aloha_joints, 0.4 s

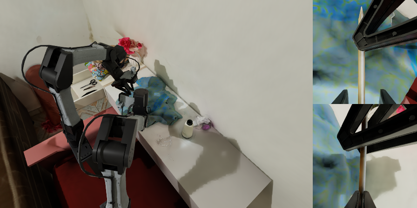R joints 44 111 60 29 -16 -85, 353 196 249, 45 82 -36, 35 21 91, 4. L joints 23 99 75 -63 35 82, 334 248 247, 27 -50 -82, -87 -49 2, 28. Camera 47 -360 935, 38 51 -77, 80 -60 0
[0.406, 1.730, 1.308, -1.093, 0.605, 1.437, 0.28, 0.774, 1.939, 1.054, 0.508, -0.274, -1.477, 0.04]

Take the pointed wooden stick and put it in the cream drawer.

[0.405, 1.728, 1.295, -1.087, 0.604, 1.434, 0.24, 0.774, 1.939, 1.054, 0.508, -0.274, -1.476, 0.00]
